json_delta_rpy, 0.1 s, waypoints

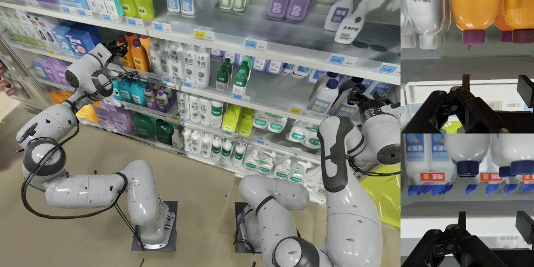R 306 -594 577, 93 -32 -21, 32 95 0, 65. L 665 431 564, 95 -28 -12, 29 96 3, 64. Camera -315 10 1140, 60 2 -80, 2 -100 -1

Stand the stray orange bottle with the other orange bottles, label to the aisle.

{"right": {"position": {"x": -0.1, "y": -0.1, "z": 0.0}, "rotation": {"roll": -0.1, "pitch": 0.2, "yaw": -0.2}}, "left": {"position": {"x": -1.9, "y": -2.4, "z": -7.8}, "rotation": {"roll": -0.6, "pitch": 1.4, "yaw": -0.8}, "grip": 0.71}}
